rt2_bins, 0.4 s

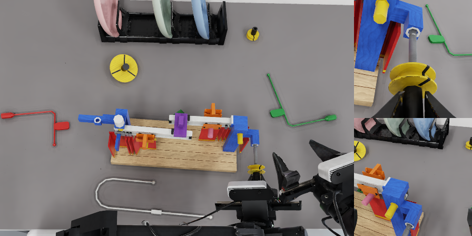R 196 -248 271, 85 35 -40, 34 -94 -10, 85. L 174 -202 146, 85 -22 -48, -5 -94 33, 16. Camera -5 9 853, 42 -4 -91, 0 -100 4

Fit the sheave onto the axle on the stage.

0 128 128 128 128 128 128 1 135 128 129 127 126 129 255
